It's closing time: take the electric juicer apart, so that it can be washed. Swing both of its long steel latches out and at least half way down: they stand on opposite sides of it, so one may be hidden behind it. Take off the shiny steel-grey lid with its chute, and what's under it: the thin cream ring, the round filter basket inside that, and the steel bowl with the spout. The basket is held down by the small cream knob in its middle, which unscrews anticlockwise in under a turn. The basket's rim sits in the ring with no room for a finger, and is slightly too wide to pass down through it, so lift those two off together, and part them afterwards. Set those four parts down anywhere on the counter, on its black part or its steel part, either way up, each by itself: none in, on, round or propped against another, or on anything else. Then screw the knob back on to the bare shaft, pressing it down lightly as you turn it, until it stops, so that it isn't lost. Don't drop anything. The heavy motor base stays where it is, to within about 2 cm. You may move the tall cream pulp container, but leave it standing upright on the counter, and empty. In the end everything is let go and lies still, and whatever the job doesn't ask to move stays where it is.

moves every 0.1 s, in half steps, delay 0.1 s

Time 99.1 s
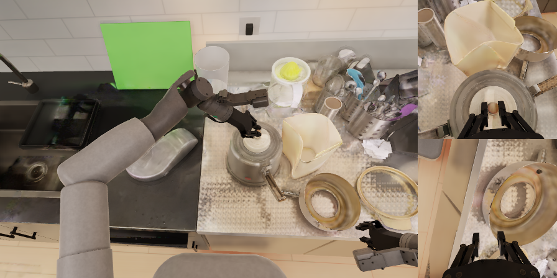C559 R595701282474590535474458587028e617610186 L528672355571570493490500401016e430615298

L500502502500520502490
Re501488504 L501498504
Re501488506 L501496504
L500492502
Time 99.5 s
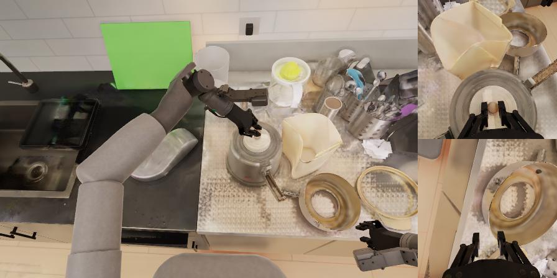C559 R595701282474590535474458587028e617610186 L528672355569571484477499403016e438617299

L500492502
L500492502
L500492502
L500492502
L500492502
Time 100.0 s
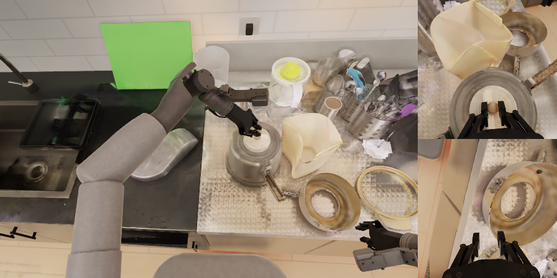C559 R595701282474590535474458587028e617609186 L528672355569571484478499403016e438616299

L500492502
L500492502
L500492502
L500498502
L500502502
L500502502502500500516
L500502502502500500516
L500502502500500500514
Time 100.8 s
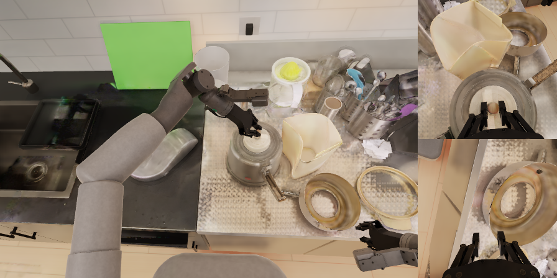C559 R595701282474590535474458587028e617609186 L528672355569571484477500403023e438616299

L499500504
hold
hold
hold
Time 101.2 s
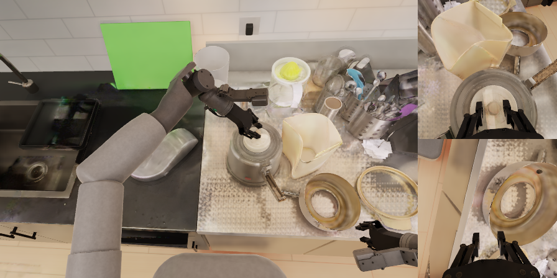C559 R595701282474590535474458587028e617609186 L528672355569571484477500403031e437616299

L500502502500484500500
L501502504500468500500
L498496498500464500500
L501494494500464498500
L501492494500464498500
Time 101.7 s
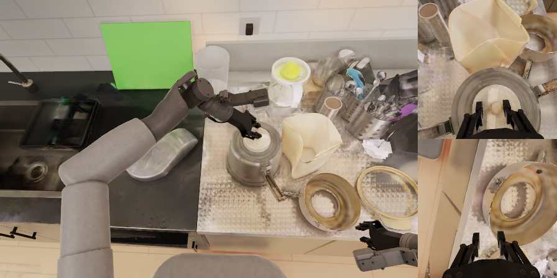C559 R595701282474590535474458587028e617609186 L528673356570571500500500400031e428616298

L499496494500464500500
L501498494500464500500
L501498494500466498500
L499498494498466498500
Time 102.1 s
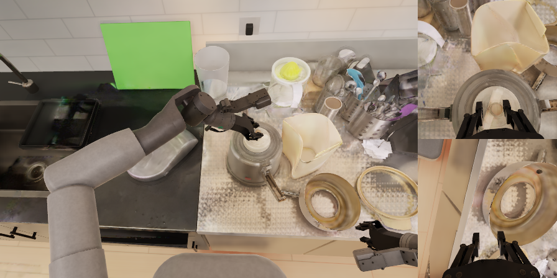C559 R595701282474590535474458587028e617609186 L528673357567571520528501404031e420618296

L499500494498464500500
L501500494500464500500e496548499
L503500494500466498500e502550500
L503500494497464496500
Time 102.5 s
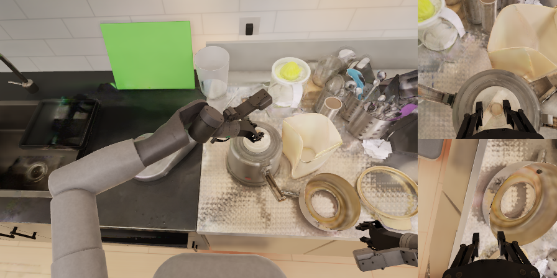C559 R595701282474590535474458587028e617609186 L527673357559571538553501415031e419625295

L503498494498464498500
L505498493500466500500
L505500495500466500500
L505500493500482498500
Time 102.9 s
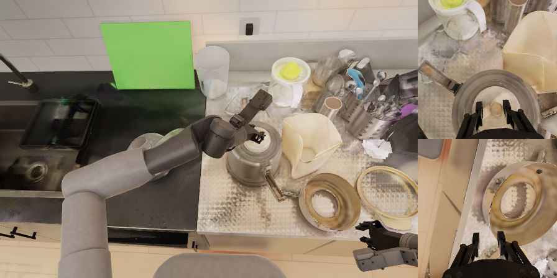C559 R595701282474590535474458587028e617609186 L527673357547571553575501433031e421631296

L505500495
hold
hold
hold
L498498500500498500468
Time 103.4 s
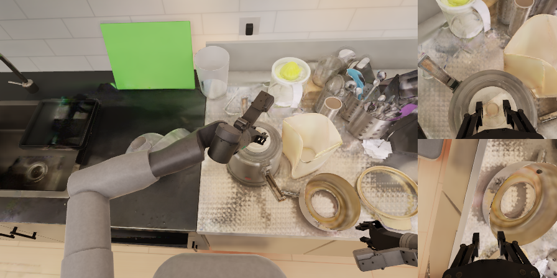C559 R595701282474590535474458587028e617609186 L527673356545571555577500437031e423632296

L498500500500498500468
L500500500498500500481
L500500500498500500484
L500500500500500500484
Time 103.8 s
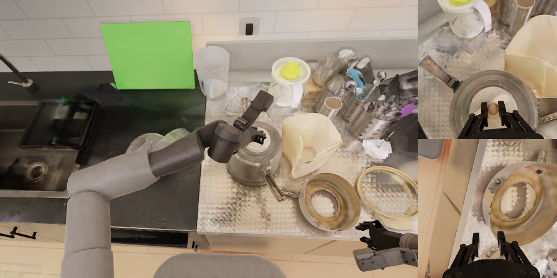C559 R595701282474590535474458587028e617609186 L527673356544571555578500437016e423632296

L500500498500500502484
L502502498500516502490
L502504498500532500490
L500500500500500500490
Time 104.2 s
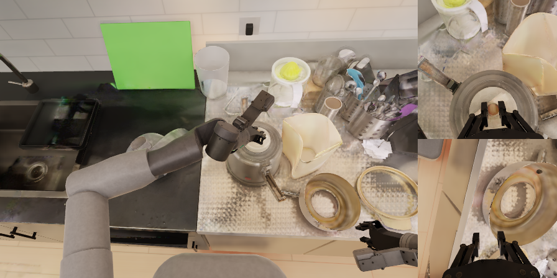C559 R595701282474590535474458587028e617609186 L528673356548571552572501431017e423631296

L500500500500500500490
L502500498502510500490
hold
hold
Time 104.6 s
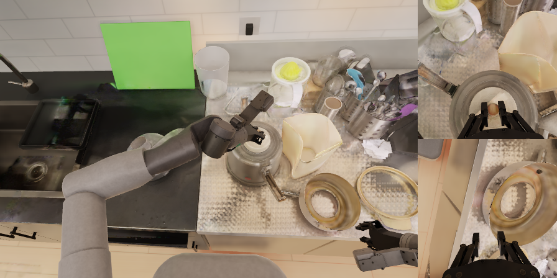C559 R595701282474590535474458587028e617609186 L528673356550570550570500429016e421631296

hold
L498500498498506500490
L498500498498510502490
L498500498498514502490
L498500498500518500490
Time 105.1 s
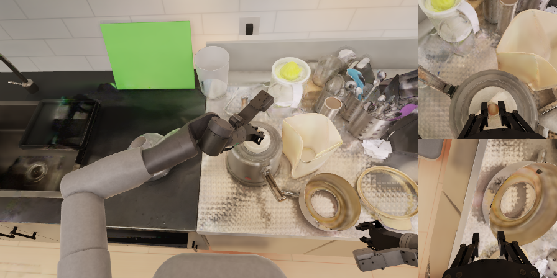C559 R595701282474590535474458587028e617609186 L528673356553571547566500425016e420631296

L500500500500500500490
L500500500500500500490
hold
hold
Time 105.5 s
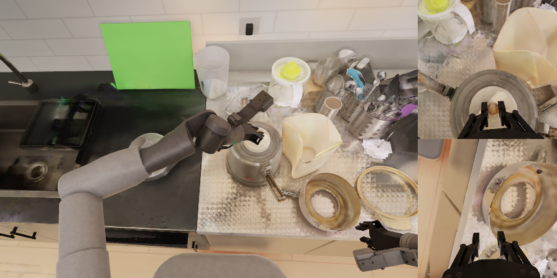C559 R595701282474590535474458587028e617609186 L528673356555571545563501422016e420630295

hold
hold
L500500500500500500514
L500500500500500500514
L500500500500500500512
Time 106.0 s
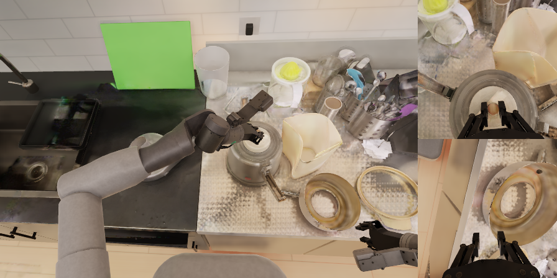C559 R595701282474590535474458587028e617609186 L528673356555571544562500422022e419630295

hold
hold
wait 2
L500484502
L499468504
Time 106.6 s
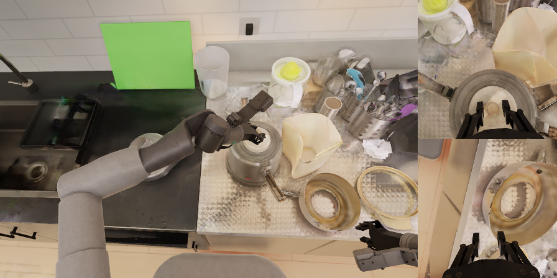C559 R595701282474590535474458587028e617609186 L527673356555571544562500422029e419630295

L499456508
L499456508
L501472506
L501490504
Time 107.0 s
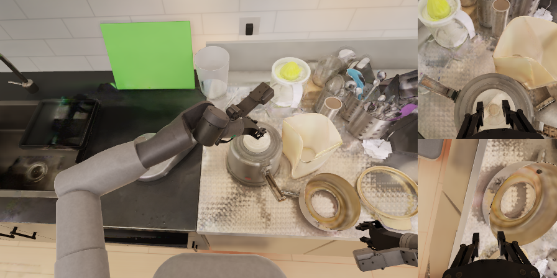C559 R595701282474590535474458587028e617609186 L527666357555571544562500422029e420627296

hold
hold
L492502529502494500470
L485504558502490498470
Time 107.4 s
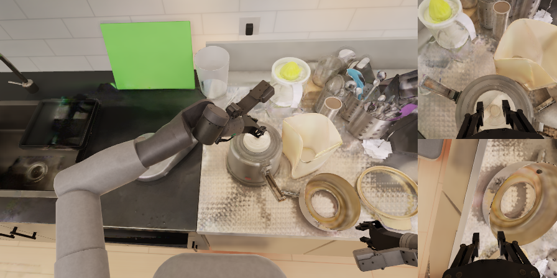C559 R595701282474590535474458587028e617609186 L527665358555570545563500422023e420626296

L488504544500492498483
L488506544502492498500
L487506558502490498500
L488506544500492498500
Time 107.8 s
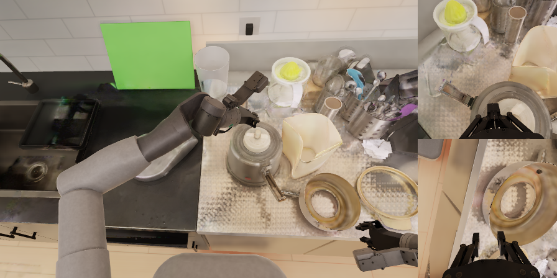C559 R595701282474590535474458587028e617609186 L525665368553569549567500426000e422626296

L488504544502492498500
L485504558504488497500
L486504544502490500500
L489506540502492500500
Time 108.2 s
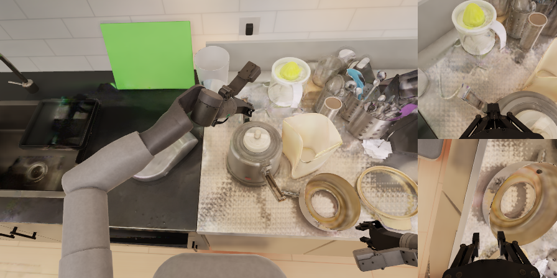C559 R595701282474590535474458587028e617609186 L522666378551568553572500431000e425626297

L489506552502492498500
L485510556502490498500
L485512552504488497500
L488518546504488497500
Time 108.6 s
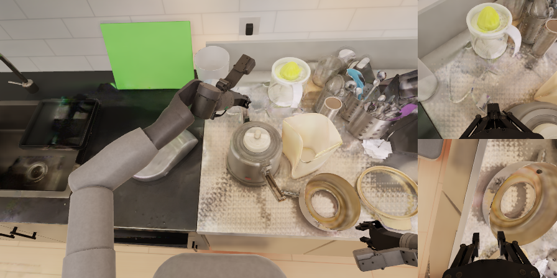C559 R595701282474590535474458587028e617609186 L519667388548566558577500436000e428627298

L488528544502490498500
L489534540502490498500
L489538538502490498500
L491542536502490500500
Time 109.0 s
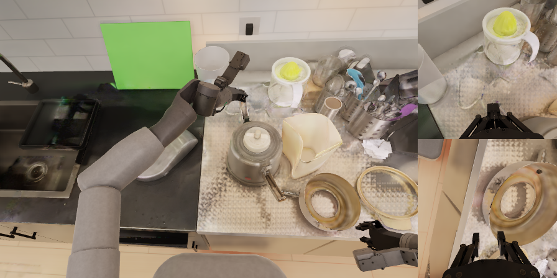C559 R595701282474590535474458587028e617609186 L517671397545563563581500442000e433628298

L490546534502490500500
L493546525500490500500
L494542517500492498500
L497538510500494500500
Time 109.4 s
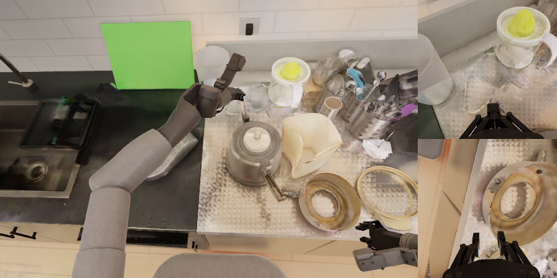C559 R595701282474590535474458587028e617609186 L515678404541561568586500448000e437631299

L499528504
L502524500498498500500
L502526500
L502526500500498500500
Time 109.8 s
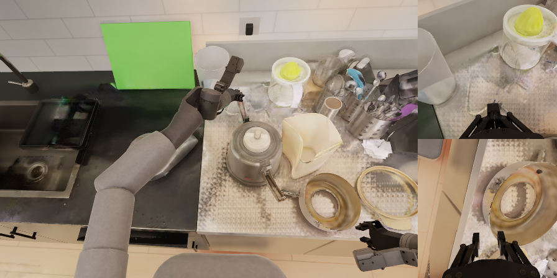C559 R595701282474590535474458587028e617609186 L514681406539561569587500451000e439633298

L499518504
L499518504500496500500
L499518504
L501516504
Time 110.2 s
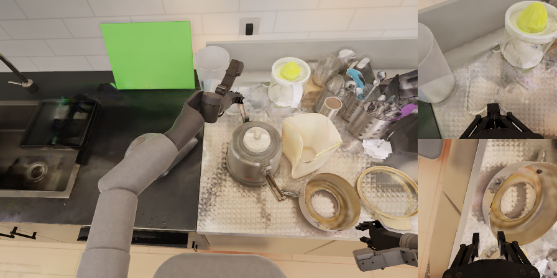C559 R595701282474590535474458587028e617609186 L514685407538561570588500452000e441635298

L500510502
L500506500
L500504500
L500504500
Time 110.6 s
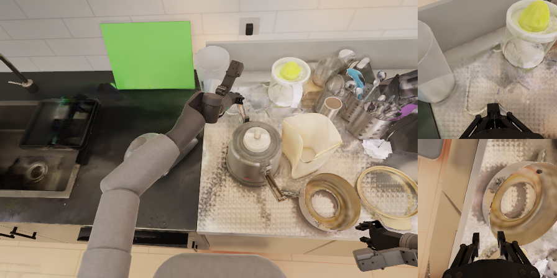C559 R595701282474590535474458587028e617609186 L514686407538561570588500453000e442635298

L500504498
L500504498
hold
hold
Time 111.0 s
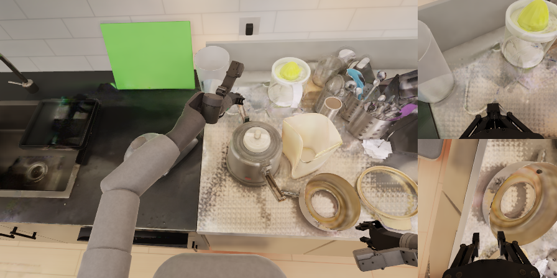C559 R595701282474590535474458587028e617609186 L514687407538561570588500452000e442636298

hold
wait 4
R529496506502506500500 L494486487
R558492515504514497500 L489474475
R573488519506516497500 L486466472
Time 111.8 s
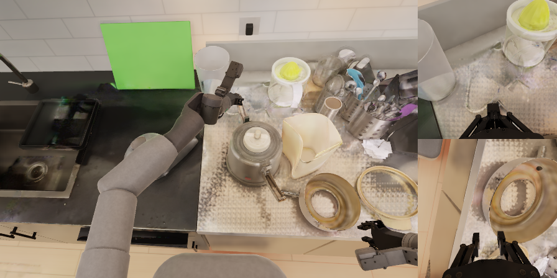C559 R599701283476590536476458587028e617609186 L513686406537561570588501453000e439636298

R573486519508516497500 L488462469502500498540
R575486516507516495500 L486460468502500498540
R571486517505516495500 L488462467500502498540
R571488519506516497500 L488460467500502500540
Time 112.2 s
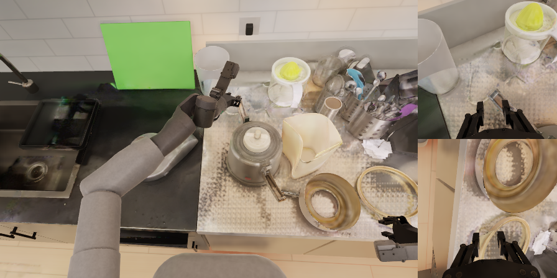C559 R613699286482589542485455588028e616609185 L509679399537561570588500453035e429635297

R573488519506516497500 L486456468502500500530
R571490517506516497500 L486456468502500500517
R569492519508514497500 L485458466500500498505
R571494519506514497500 L485454464e466504488
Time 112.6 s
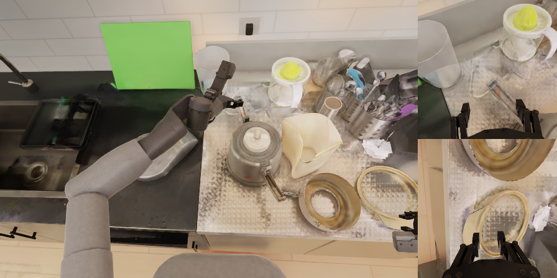C559 R626697289488588547493453588028e617610186 L506673394537561571588501453071e422634296

R567496515504514497500 L484456468e470504490
R567498515506512497500 L485462466
R571500517506512497500 L483462464
R566504514504512497500 L486462468
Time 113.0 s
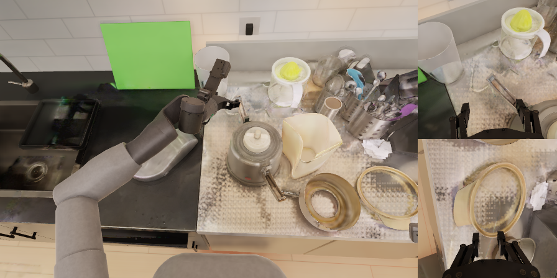C559 R641697293495586551501449586028e619611189 L502665386537561570589500454072e415634293

R565506516504512497500 L486456468
R569508515504512497500 L483454464
R563508516504510497500 L484456468
R562510514504510497500 L492474483
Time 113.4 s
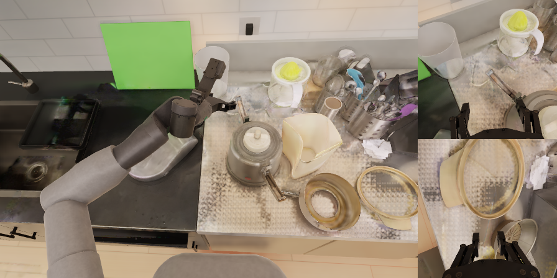C559 R655698296502584553507447584028e621613194 L499657379537561570589500454072e410632291

R567514515504510499500 L499488496
R562514514504510499500 L502496500
R562514514504510497500 L502496500
R562514514504510497500 L502496500
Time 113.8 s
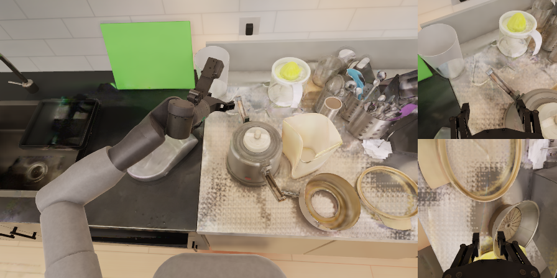C559 R668701299506583556512444582028e623615200 L498656377537560570588500453072e408632290

R558512513502508498500 L502496500
R535508505
R529508504502504500500
R531508506502506500500
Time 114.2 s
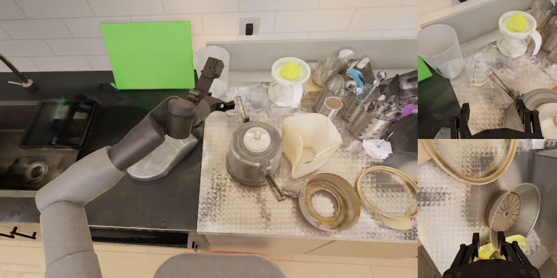C559 R677703301510582557515442580028e625617207 L498655377537560570588500453072e408632290

R531508504
R523506503500502500500
R518506502500504500500
R516506502
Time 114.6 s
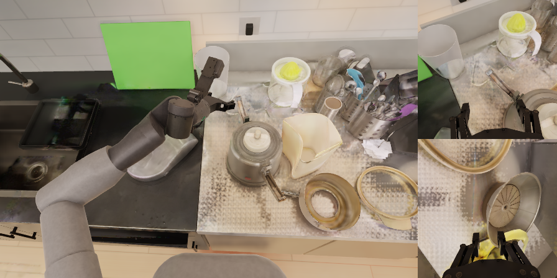C559 R682704302512581557517442580028e626618211 L498655377537560570588500453072e408632290

R514504502
R512504500502502500500
R512504500
R514506500
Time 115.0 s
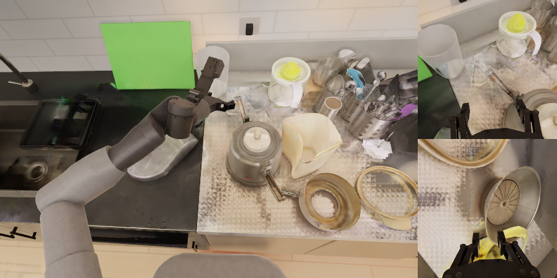C559 R685705303513581558518441579028e626619213 L498655377537560570588500453072e408632290

R508504501
hold
hold
hold
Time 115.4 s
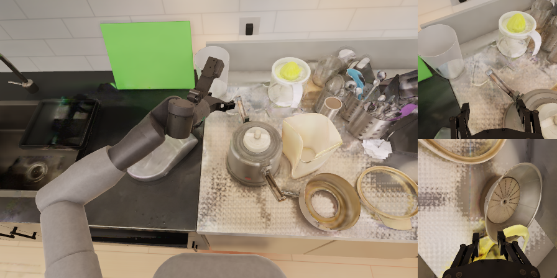C559 R687705303513581557518441579028e626619214 L498655377537560570588500453072e408632290

hold
R501510506500502500490
R502520512500502498490
R502528514500500498494
R502528514
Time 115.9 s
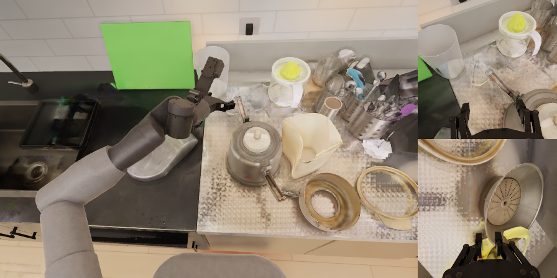C559 R687707305514580558519441578019e626620216 L498655377537560570588500453072e408632290

R501518506
R501514506
R503514508
R499516510
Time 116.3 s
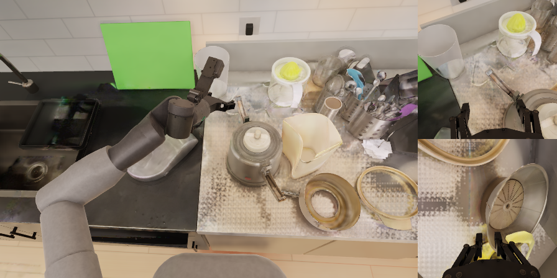C559 R687711307514580558519441578019e626621220 L498655377537560570588500453072e408632290

R501512506
R501510504
R501510504
R501510506
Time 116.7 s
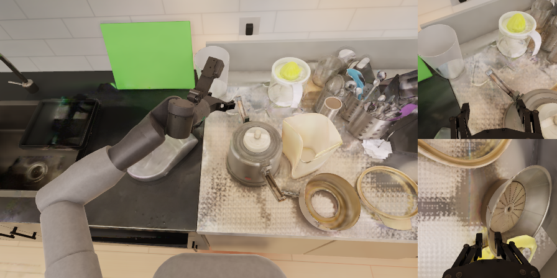C559 R687713308514581558519441578019e626622223 L498655377537560570588500453072e408632290

R501512508
R501508506
R500504502498500500482
R502500500498500500481
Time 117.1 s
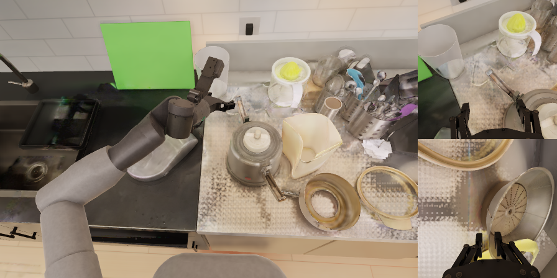C559 R687715310514581557519441579014e626623225 L498655377537560570588500453072e408632290

R500500500500500500491
hold
hold
hold
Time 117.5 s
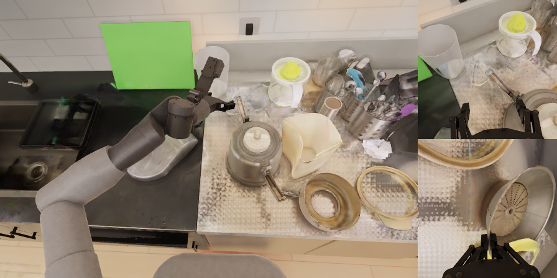C559 R688715309514581557519441579005e626623225 L498655377537560570588500453072e408632290

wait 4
R486492502
R474486501
R464474499
R464464499
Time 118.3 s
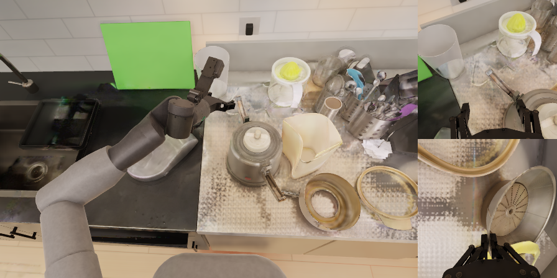C559 R684715308514582556518443580005e626622221 L498655377537560570588500453072e408632290

R463458497
R459458497
R476470501
R495482507
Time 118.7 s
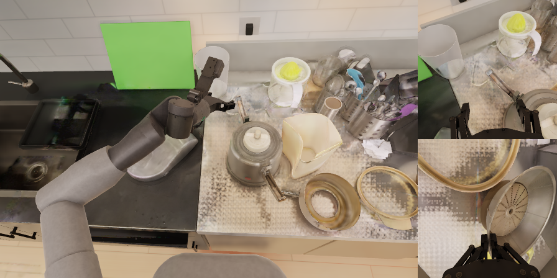C559 R676709306514582556518443580005e626618212 L498655377537560570588500453072e408632290

R505490507
R505490507
R503490508
R503490508
R503492506
R503492506
R503494506
